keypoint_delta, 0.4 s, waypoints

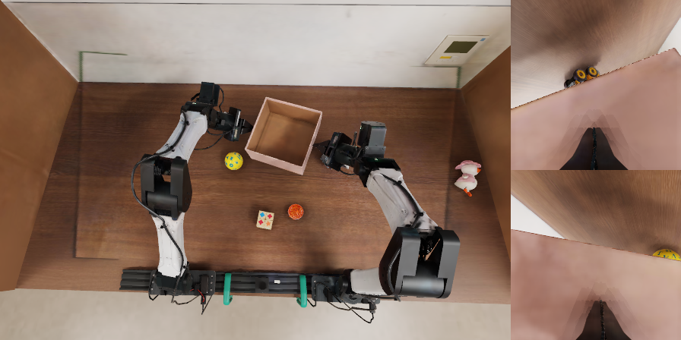R 182 744 343, -61 59 53, -39 36 -85, 0. L -14 769 419, 85 52 7, 25 -51 83, 0. Camera 903, -1 94 33, 100 1 0

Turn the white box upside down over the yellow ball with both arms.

R473482543440446464447449463 L469462483525427509533428508
